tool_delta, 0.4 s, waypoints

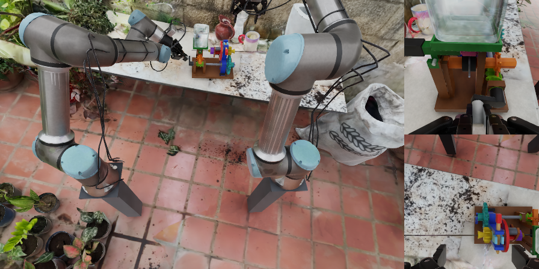R 204 631 943, -3 100 -1, -100 -3 -2, 87. L -73 850 958, 69 73 1, 2 -1 -100, 17. Camera 944, 2 87 50, 100 -2 0

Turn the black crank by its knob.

R500500500500500500501 L514510486500500500483
